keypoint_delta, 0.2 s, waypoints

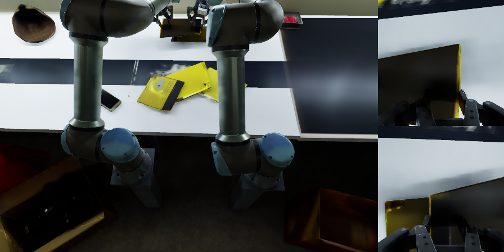R 27 887 1103, -22 98 2, -97 -22 10, 49. L -142 886 1116, 22 98 -2, -97 22 4, 49. Camera 970, -1 87 49, 100 2 0

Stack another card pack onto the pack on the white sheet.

R511507505494499501503500500 L518505506505499501496501500
